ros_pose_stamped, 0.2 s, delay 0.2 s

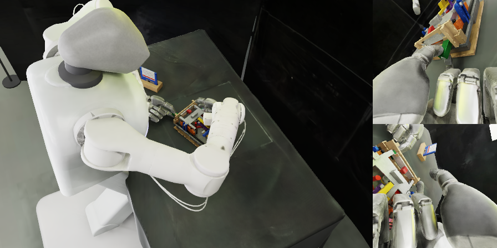R 420 13 151, -51 81 -29, -45 4 89, 24, tips -48 -79 197, -45 -110 197, -27 -77 97, -8 -80 92, 11 -86 81. L 344 84 52, 61 -79 -5, -6 2 -100, 11, tips -43 83 192, -45 103 191, -27 78 98, -5 79 94, 13 85 84. Camera -59 -776 1223, 29 53 -80, 89 -46 1
right_pose: {position: {x: 0.4197, y: 0.0131, z: 0.1507}, orientation: {x: 0.359, y: -0.719, z: -0.592, w: 0.056}}
right_gripper: {position: 0.0242}
right_thumb: {thumb_x: -0.0485, thumb_y: -0.0789, thumb_z: 0.1975}
right_index: {index_x: -0.0448, index_y: -0.1097, index_z: 0.1967}
right_middle: {middle_x: -0.0272, middle_y: -0.0769, middle_z: 0.0967}
right_ring: {ring_x: -0.0076, ring_y: -0.0795, ring_z: 0.0916}
right_little: {little_x: 0.0113, little_y: -0.0864, little_z: 0.0814}
left_pose: {position: {x: 0.3441, y: 0.0838, z: 0.0516}, orientation: {x: -0.245, y: 0.683, z: -0.654, w: 0.213}}
left_gripper: {position: 0.0111}
left_thumb: {thumb_x: -0.0435, thumb_y: 0.0832, thumb_z: 0.1917}
left_index: {index_x: -0.0450, index_y: 0.1025, index_z: 0.1910}
left_middle: {middle_x: -0.0266, middle_y: 0.0778, middle_z: 0.0985}
left_ring: {ring_x: -0.0054, ring_y: 0.0794, ring_z: 0.0937}
left_little: {little_x: 0.0125, little_y: 0.0854, little_z: 0.0842}

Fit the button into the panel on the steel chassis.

right_pose: {position: {x: 0.4195, y: 0.0131, z: 0.1506}, orientation: {x: 0.359, y: -0.719, z: -0.592, w: 0.056}}
right_gripper: {position: 0.0277}
right_thumb: {thumb_x: -0.0482, thumb_y: -0.0795, thumb_z: 0.1973}
right_index: {index_x: -0.0446, index_y: -0.1091, index_z: 0.1965}
right_ring: {ring_x: -0.0075, ring_y: -0.0795, ring_z: 0.0917}
left_pose: {position: {x: 0.3452, y: 0.0772, z: 0.0512}, orientation: {x: -0.246, y: 0.683, z: -0.654, w: 0.212}}
left_gripper: {position: 0.0000}
left_thumb: {thumb_x: -0.0438, thumb_y: 0.0826, thumb_z: 0.1921}
left_index: {index_x: -0.0452, index_y: 0.1032, index_z: 0.1914}
